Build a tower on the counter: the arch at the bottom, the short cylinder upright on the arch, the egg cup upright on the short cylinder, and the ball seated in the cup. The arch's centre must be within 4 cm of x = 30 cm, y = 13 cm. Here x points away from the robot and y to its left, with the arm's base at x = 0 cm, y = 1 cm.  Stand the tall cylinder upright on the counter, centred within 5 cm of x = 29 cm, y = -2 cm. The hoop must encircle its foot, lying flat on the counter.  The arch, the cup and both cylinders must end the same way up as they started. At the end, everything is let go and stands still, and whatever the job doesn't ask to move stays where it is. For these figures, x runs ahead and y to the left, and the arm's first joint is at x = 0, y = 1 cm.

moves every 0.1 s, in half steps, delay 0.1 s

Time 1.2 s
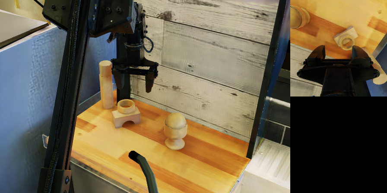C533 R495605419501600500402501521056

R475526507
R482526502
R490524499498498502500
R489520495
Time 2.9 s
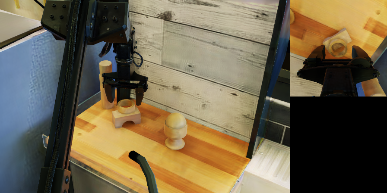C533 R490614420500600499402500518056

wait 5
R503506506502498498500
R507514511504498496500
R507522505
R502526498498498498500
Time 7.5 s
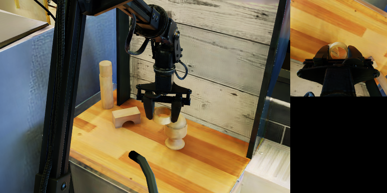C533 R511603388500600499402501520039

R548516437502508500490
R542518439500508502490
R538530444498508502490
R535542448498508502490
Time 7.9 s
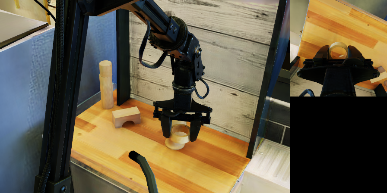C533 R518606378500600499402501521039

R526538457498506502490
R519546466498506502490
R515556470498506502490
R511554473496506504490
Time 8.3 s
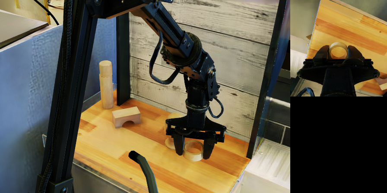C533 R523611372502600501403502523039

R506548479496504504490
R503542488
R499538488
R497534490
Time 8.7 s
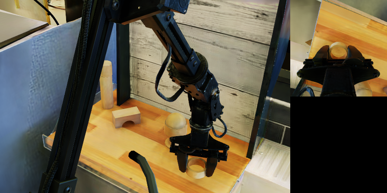C533 R525619370501600501403501524039

R499530490
R499526490
R499524490
R499524490
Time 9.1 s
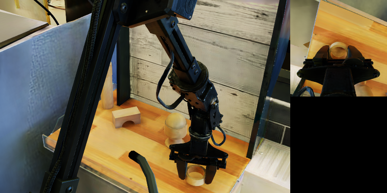C533 R525623369501600500403501524039

R497524490
R499520492
R499514492
R499510492
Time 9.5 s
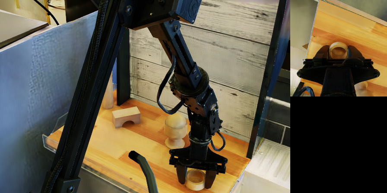C533 R525625369501600500403501524039

R499508494
R499508494
R499506494
R500504496
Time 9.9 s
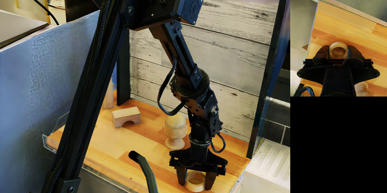C533 R525626369500600500403500525039

hold
hold
hold
hold
R498500500500502500518
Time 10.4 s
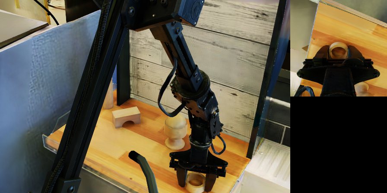C533 R525626368500600500403500525039

R500500500500502500518
R500500500500502500512
hold
hold
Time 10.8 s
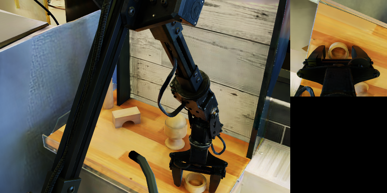C533 R524626368500600500403500525055

hold
R494470503498504500500
R489442507498508500500
R488426523502516498500
R492418539505522493500
R475428553504522496493
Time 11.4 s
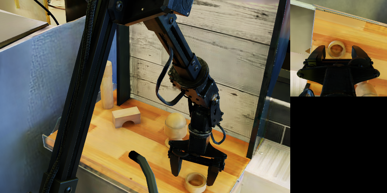C533 R522617368497600497409498541055

R467434566506522495493
R457452573504520496495
R451464573502520496500
R458476557500512498500
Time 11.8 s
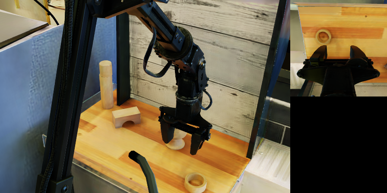C533 R517609378498600498418499558049

R458482557500510498500
R456484563500518498500
R460488556500514498500
R455492555500514498500
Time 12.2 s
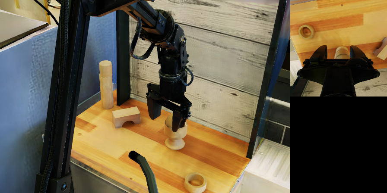C533 R511605389499600499428500569049

R452492561500520498500
R455494555500514498500
R451500555498512498500
R452502561498520498500
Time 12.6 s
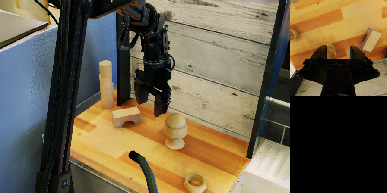C533 R504603399499600499440500580049

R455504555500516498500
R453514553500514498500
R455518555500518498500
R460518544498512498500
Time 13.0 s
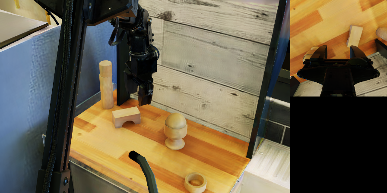C533 R497605410499600500454500589049

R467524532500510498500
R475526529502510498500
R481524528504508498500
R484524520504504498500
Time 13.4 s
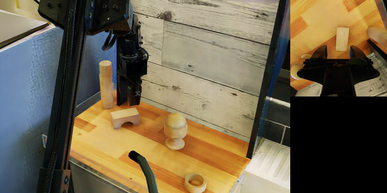C533 R493610416499600499463500593049

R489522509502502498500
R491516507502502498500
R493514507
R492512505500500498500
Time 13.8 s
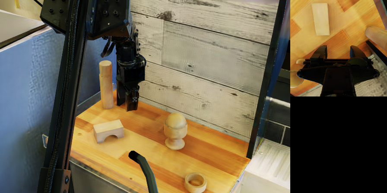C533 R492614417500600500466500594049

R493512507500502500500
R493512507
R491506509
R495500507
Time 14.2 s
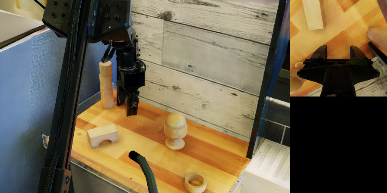C533 R492617417499600499467501594049

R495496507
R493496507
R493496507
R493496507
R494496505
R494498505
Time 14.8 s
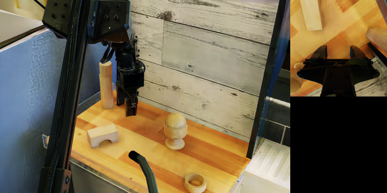C533 R491617418499600500467500594049

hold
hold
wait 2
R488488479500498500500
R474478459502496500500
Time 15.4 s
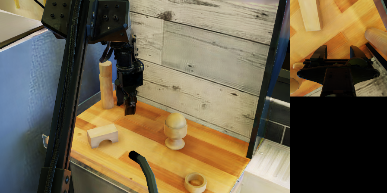C533 R490617418500600500467500594049

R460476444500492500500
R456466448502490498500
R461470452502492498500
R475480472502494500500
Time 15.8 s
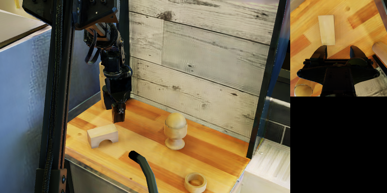C533 R484615408500600499463501593049

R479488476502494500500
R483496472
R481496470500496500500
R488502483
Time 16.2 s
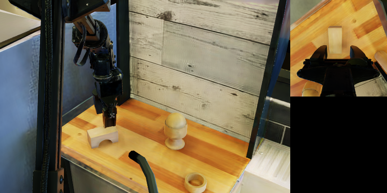C533 R480614403500600500461501592049

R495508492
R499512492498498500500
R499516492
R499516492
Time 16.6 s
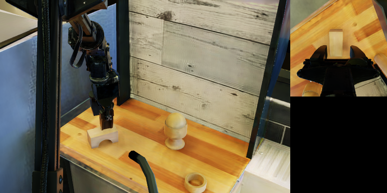C533 R479614402501600501460499592049

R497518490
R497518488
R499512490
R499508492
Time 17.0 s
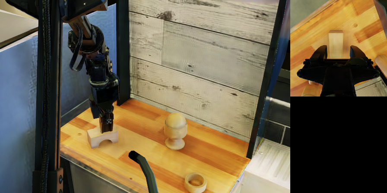C533 R479616402501600502460499591049

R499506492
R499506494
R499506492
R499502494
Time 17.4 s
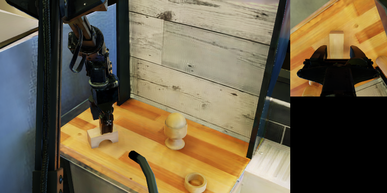C533 R479617402501600501460499591049

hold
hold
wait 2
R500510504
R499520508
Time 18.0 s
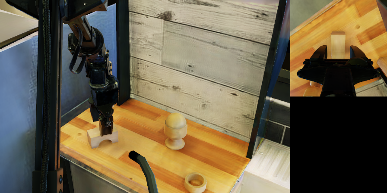C533 R479618401501600501460500591049

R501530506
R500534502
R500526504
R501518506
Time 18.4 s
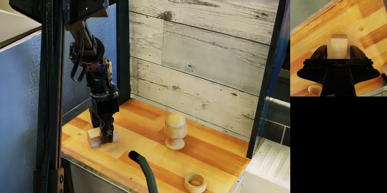C533 R479623400501600499460501591049

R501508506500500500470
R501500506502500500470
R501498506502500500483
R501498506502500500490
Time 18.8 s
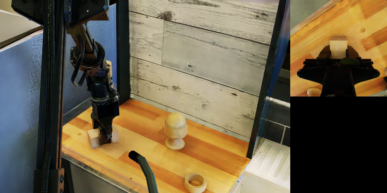C533 R479625400501600499460501591029

R501498506502500500490
R501498506502500500490
R500484500498500500490
R499470494
R500452496
R500440498
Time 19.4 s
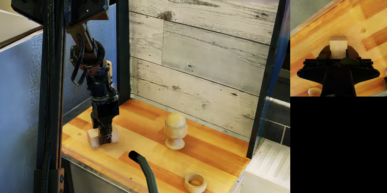C533 R479623400501600497460503591029

R500456500
R500478500
R502492498
R502494498
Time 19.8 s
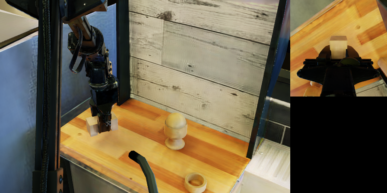C533 R479617401500600499459501591029

R502494498
R500496498
hold
hold
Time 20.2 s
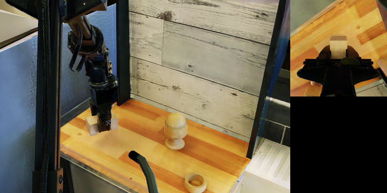C533 R479617401500600499459501591029

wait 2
R517502492500486500490
R533502489504470500490
R536502482504466500490
R538500480504468500490
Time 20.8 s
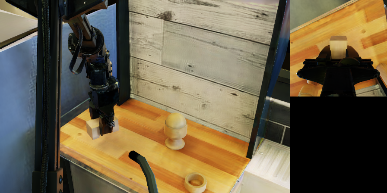C533 R480617398501600498444502583029

R536502478502468500490
R534502478502468500490
R534502478502468500490
R534502478502468500490
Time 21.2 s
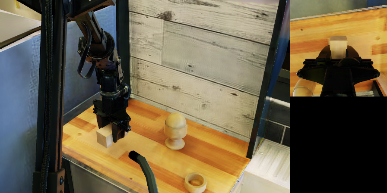C533 R485618393501600499424501565029

R532504479502472502490
R528506479504474502490
R530510479502472502490
R528512479502472502490
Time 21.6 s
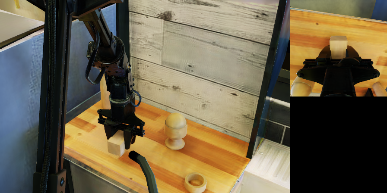C533 R490619389501600499409501542029

R523508488502484500490
R515512492500496500490
R510516497502496500490
R508520497500496500490
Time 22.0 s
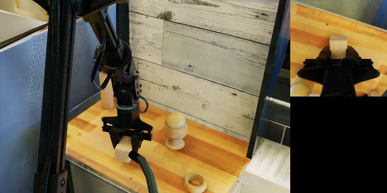C533 R493620387501600500405501531029

R506520495
R508522495500498500490
R508524495498496500490
R505524493498496502490
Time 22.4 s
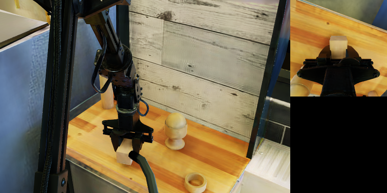C533 R493622387501600501404501527029

R505518493
R508510497
R506506497
R504506498
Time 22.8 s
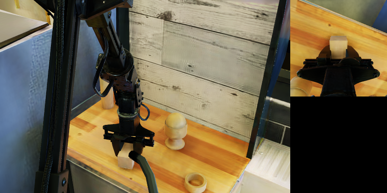C533 R493624386501600501403501525029

R504506498
R504508498
R504506500
R502504500
hold
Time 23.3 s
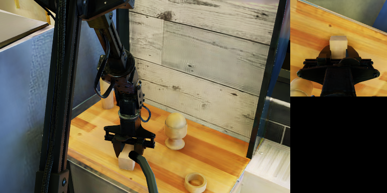C533 R494625386500600500403500525029

hold
hold
R500500500500502500520
R500500500500500500520
R500500500500500500513
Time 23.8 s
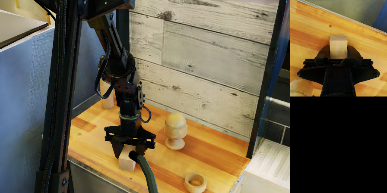C533 R494625386500600500403500526040

R500500500
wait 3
R496472500
R492446501500498498500
R487432526508500495500
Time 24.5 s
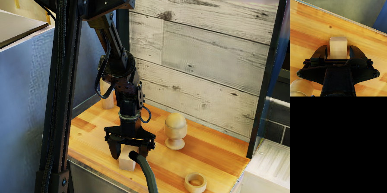C533 R494624385500600499403500526047

R483424552517506492500
R475426571521506490500
R467420590525506489500
R465434584521504490500
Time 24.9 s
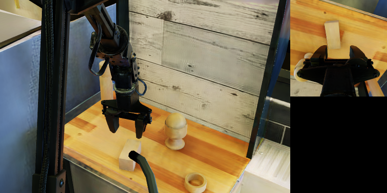C533 R492612394504600507406502535047

R465448574517504490500
R468462560513504493500
R465454572515506492500
R463450584517508490500
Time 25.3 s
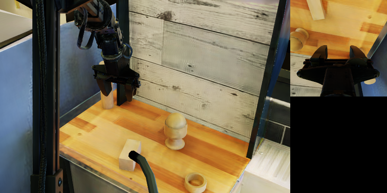C533 R488600409511597520409502541047

R461454585519504492500
R461464570515502492500
R468476558511504493500
R476484539508502495500
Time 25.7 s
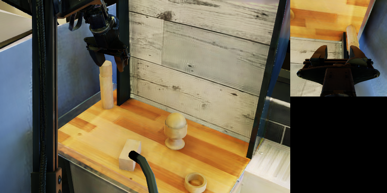C533 R484591424518593531412502547047

R477494531506502495500
R479494532506502495500
R479496532506502495500
R482498524
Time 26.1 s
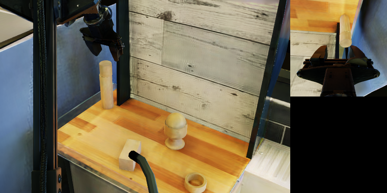C533 R481589431521591535413501550047

R487508511
R488512505502498500500
R492514505
R490512505
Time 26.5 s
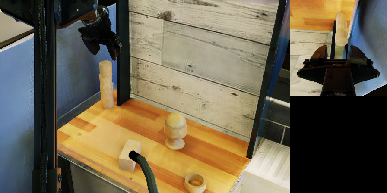C533 R480590434522591536414501550047

R490518503502498498500
R490516503
R490512499
R490506499
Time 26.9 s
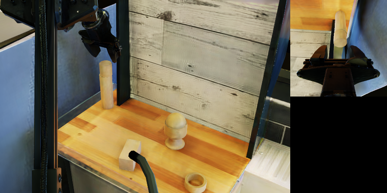C533 R480593435522590537414500550047

R492502499
R492500501
R492502499
R492502499
R492500501
hold
